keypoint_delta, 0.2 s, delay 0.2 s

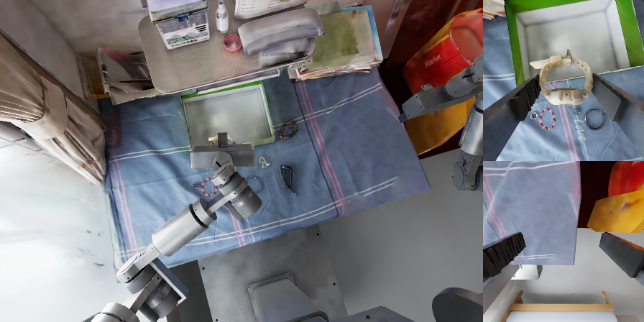R 518 997 345, 1 100 0, 95 -1 30, 96. L -50 1058 263, -4 90 44, 100 2 4, 60. Camera 1198, 0 98 20, 100 0 0

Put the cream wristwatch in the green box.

L479531556471502485554503500
